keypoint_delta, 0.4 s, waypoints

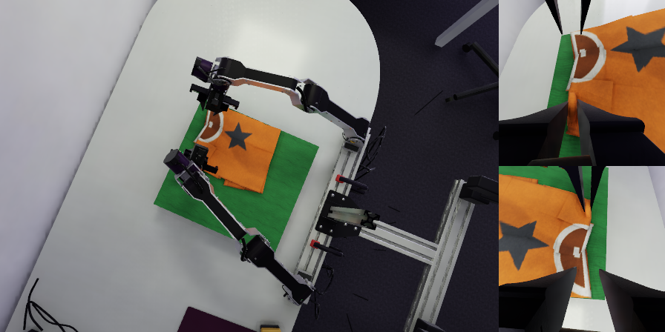R -131 1097 301, -35 87 -35, -92 -26 29, 36. L -180 1116 160, -9 82 57, 89 32 -32, 12. Camera 1222, 1 100 10, 100 -1 0

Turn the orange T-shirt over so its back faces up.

R501517506496499501504501499 L500500500490496504511504497
